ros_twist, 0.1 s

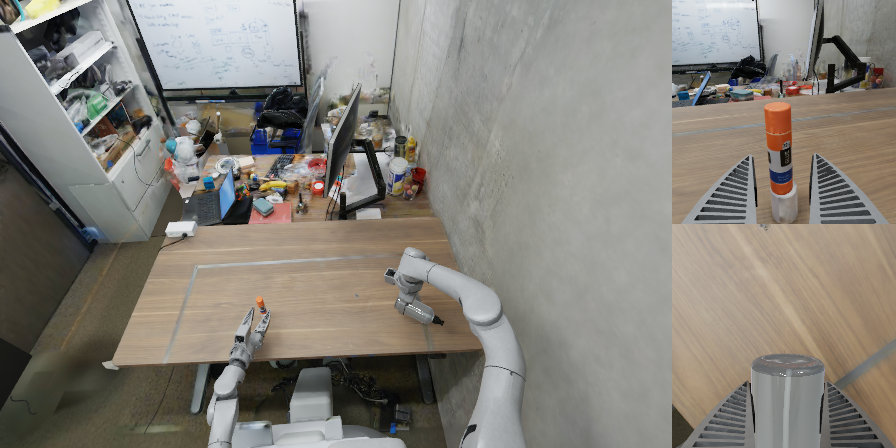R 611 -256 94, 10 -8 -99, 82 -56 13, 71. L 616 332 91, 95 -18 -26, -19 -98 -2, 58. Camera -41 43 1286, 68 -2 -73, -5 -100 -2

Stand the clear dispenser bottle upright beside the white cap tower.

right_twist: {linear: {x: -0.015, y: 0.070, z: 0.076}, angular: {x: -0.02, y: -0.02, z: 0.66}}
right_gripper: {position: 0.068}
left_twist: {linear: {x: -0.074, y: -0.025, z: 0.062}, angular: {x: -0.19, y: 0.06, z: -0.06}}
left_gripper: {position: 0.098}
